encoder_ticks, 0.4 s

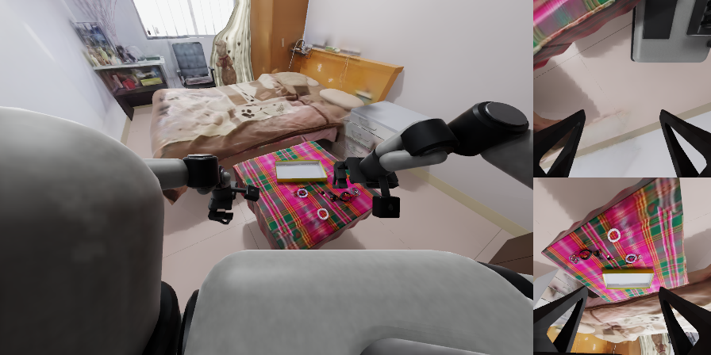R joints 50 98 99 -142 19 -50 -88, 337 -186 322, 28 2 -96, -1 100 1, 89. L joints -53 74 -75 -142 -6 58 -58, 332 182 190, -4 -1 -100, -100 -1 4, 89. Torso joints 440. Base. Camera 68 57 642, 68 -1 -73, 0 -100 1
2620,3168,3173,430,2264,1475,1047,89,1445,2888,1193,432,1984,2710,1392,89,440,0,0,2048

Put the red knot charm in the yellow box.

2620,3168,3173,430,2264,1475,1047,89,1445,2888,1193,432,1984,2711,1392,89,440,14,-14,2064
